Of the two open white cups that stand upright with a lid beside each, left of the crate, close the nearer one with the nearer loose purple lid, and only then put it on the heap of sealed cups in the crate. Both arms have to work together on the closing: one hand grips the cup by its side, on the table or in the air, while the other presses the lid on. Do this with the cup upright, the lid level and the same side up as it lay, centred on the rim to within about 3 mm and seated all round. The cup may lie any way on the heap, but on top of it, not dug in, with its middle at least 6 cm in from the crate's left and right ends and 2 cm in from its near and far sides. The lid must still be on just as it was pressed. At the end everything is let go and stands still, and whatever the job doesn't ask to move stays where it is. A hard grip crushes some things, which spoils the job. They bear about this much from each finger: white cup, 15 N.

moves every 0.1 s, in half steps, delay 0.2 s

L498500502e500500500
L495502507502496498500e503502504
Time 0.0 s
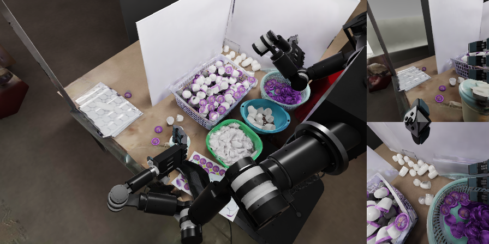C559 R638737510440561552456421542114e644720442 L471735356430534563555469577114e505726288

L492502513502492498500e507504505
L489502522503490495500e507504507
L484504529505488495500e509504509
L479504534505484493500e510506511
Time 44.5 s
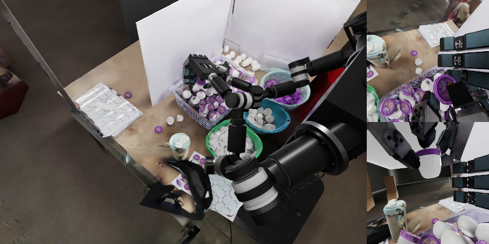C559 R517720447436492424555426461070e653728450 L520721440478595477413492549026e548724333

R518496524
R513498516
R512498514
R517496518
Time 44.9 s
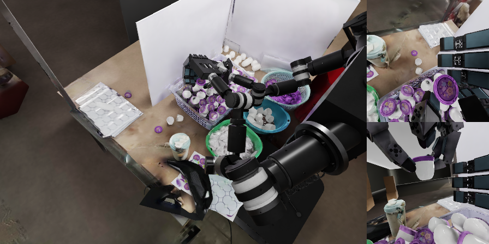C559 R521720451436492424555426461070e656729453 L520721440478595477413492549026e548724333

R520496521
R521496521
R521496521
R519498519
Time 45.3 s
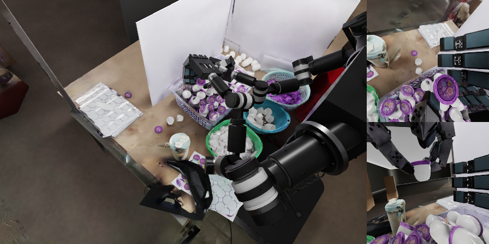C559 R525719455436492424555426461070e660731456 L520721440478595477413492549026e548724333

R519496517 L505504503500502500500
R519496519 L509508505
R520496521 L509508505
R521496521 L509510505498502500500
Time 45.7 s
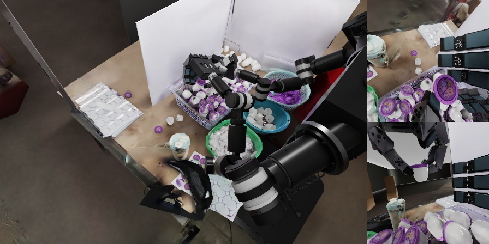C559 R528718458436492424555426461070e664732458 L521722440478595477414492550026e548724333

R521496519 L509510507
R521496519 L509508507
R517496516 L507506505
R517496518 L509510507498502502500
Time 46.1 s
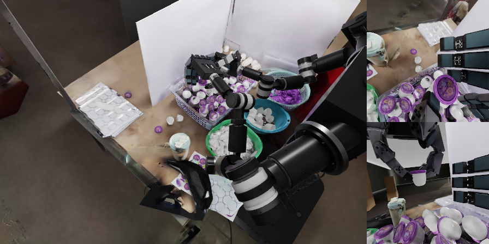C559 R533717462436492424555426461070e668733461 L523724442478595477414492550026e549724332

R519496519 L511514508496504503500
R521496521 L513514508496506503500
R521496519 L513514508496506503500
R521496519 L514514510496506503500
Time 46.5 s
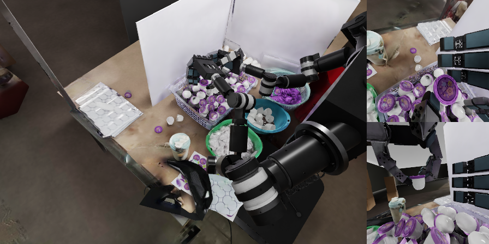C559 R537716466436492424555426461070e672733464 L525727443475594475416492553026e550723333

R521496521 L514514510496504503500
R517496518 L511510508496504503500
R517496516 L511510506e488498502
R519494517 L511514506498504502500e488500500
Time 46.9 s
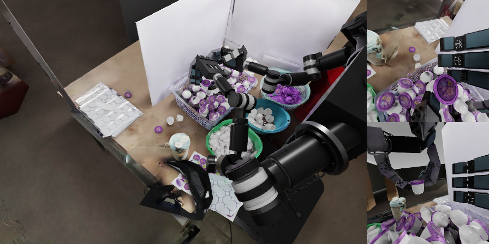C559 R541716470436492424555426461070e676734466 L528729445473592473417492556026e550723333

R521494519 L509516507497506505500
R521496519 L511514508496504503500
R521496521 L513514508496504501500
R521496521 L511516508496504501500
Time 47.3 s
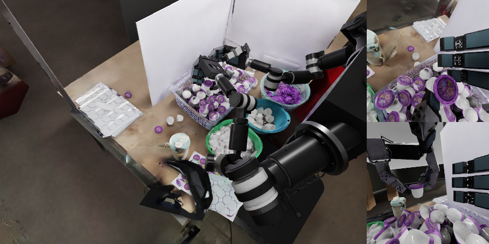C559 R545715473436492424555426461070e680734469 L530733446471591472419492559026e549723333

R517496516 L509512507
R507498507 L507514505498502502500
L507518503
L507520503500502500500
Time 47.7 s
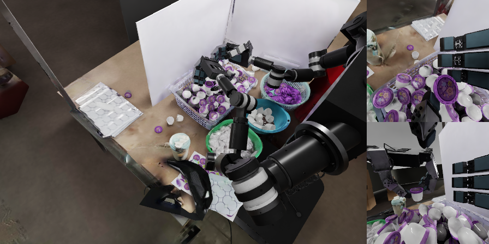C559 R548714476436492424555426461070e683733471 L532735448469591472421492560026e549723334

L505518503498504500500e491502495
L502516502
L502514502
L502508502
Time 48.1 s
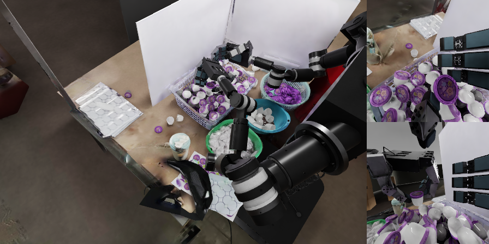C559 R548714476436492424555426461070e683733471 L534739449468590471422492562026e549723333

L500508500
L500510500
L500510500
L500508500
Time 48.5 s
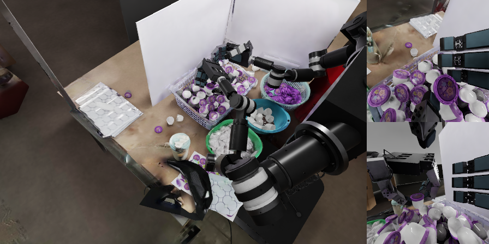C559 R548714476436492424555426461070e683733471 L534741449468590471422492562026e549723333

L500508500
L500508500
L500508500
L500506500
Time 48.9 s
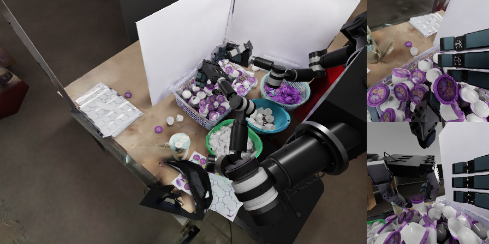C559 R548714476436492424555426461070e683733471 L534742449468590472422492562026e549724332

L500506500
L500504500
L500504500
L500504500
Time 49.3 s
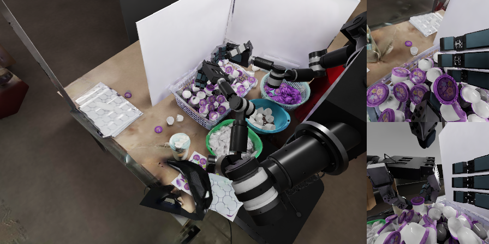C559 R548714476436492424555426461070e683733471 L534744449468590471422492562026e550724332

L500506500
L500504500
L500504500e490500500
L500504500e490500500
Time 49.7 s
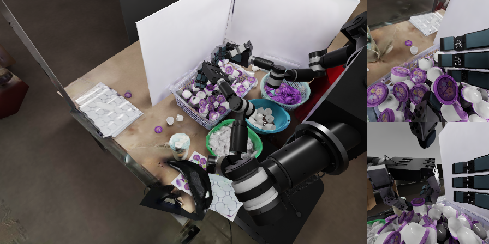C559 R548714476436492424555426461070e683733471 L534745449468590471422492562026e550724331

L498504500
L498504500
L500506500
L500504500
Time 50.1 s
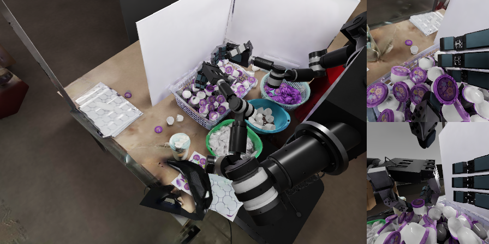C559 R548714476436492424555426461070e683733471 L534746449468590471422492562026e549724331

hold
hold
hold
hold
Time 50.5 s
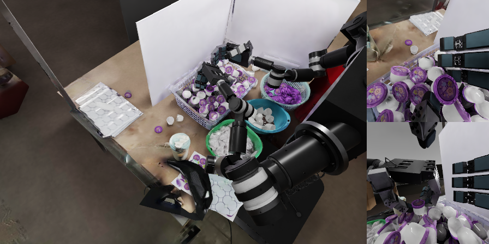C559 R548714476436492424555426461070e683733471 L534746449468590471422492562026e549724331

L500500500500500502519
L500500500500500502519
L500500500500500500505
hold
hold
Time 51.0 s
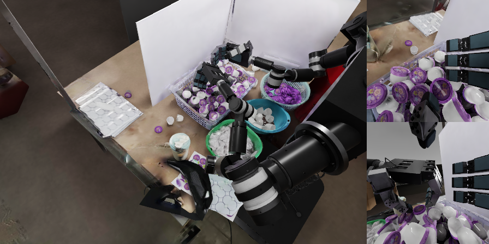C559 R548714476436492424555426461070e683733471 L534746449468590471422492562044e549724331

hold
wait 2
L500500500500500500514
L500500500500500500514
hold
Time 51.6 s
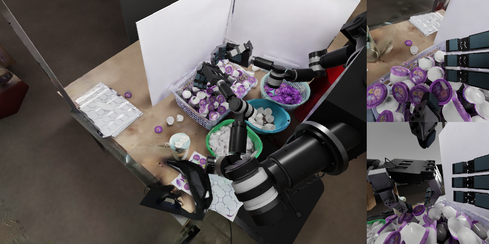C559 R548714476436492424555426461070e683733471 L534746449468590471422492562057e549724331

hold
hold
hold
hold
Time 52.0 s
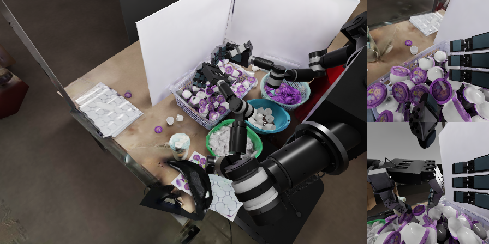C559 R548714476436492424555426461070e683733471 L534746449468590471422492562058e549724331

L500498500500500500507
L500494500500500500507
L500484500
L500474500
L500472500
L500474500
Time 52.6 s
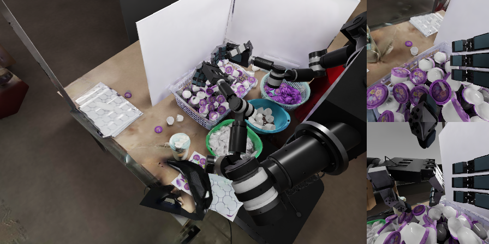C559 R548714476436492424555426461070e683733471 L533743448467590471422492562065e548724332

L500472500
L500472500
L500472500
L500472500
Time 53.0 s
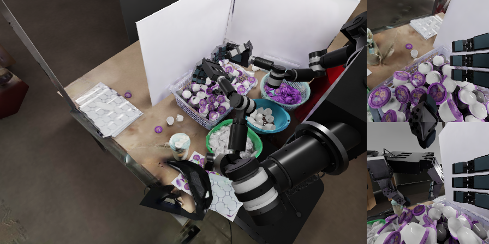C559 R548714476436492424555426461070e683733471 L533738448467590471422492562065e547723334

L500482500
L502482502
L500476500
L500472500
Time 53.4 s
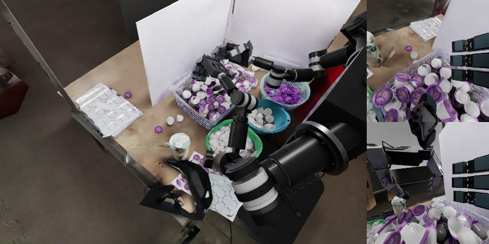C559 R548714476436492424555426461070e683733471 L533733448467590471422492562065e547721336

L500472500
L500470500
L500472500
L500486500
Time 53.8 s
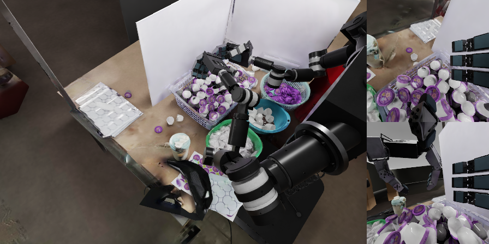C559 R548714476436492424555426461070e683733471 L533727448467590471422492562065e546720338

L502496500
hold
hold
hold
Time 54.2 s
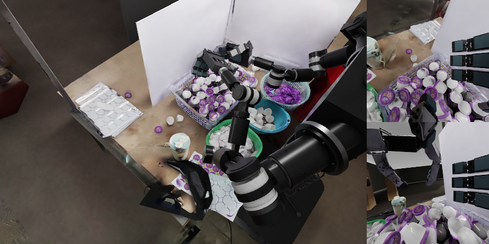C559 R548714476436492424555426461070e683733471 L533725449467590472422491562065e546719339

hold
hold
hold
hold
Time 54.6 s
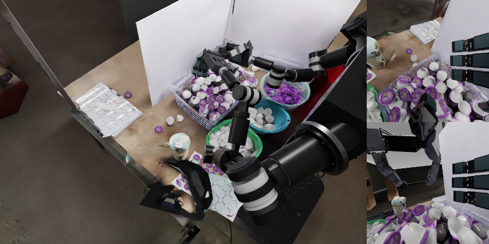C559 R548714476436492424555426461070e683733471 L533725449467590471422491562065e546719339

hold
hold
hold
hold
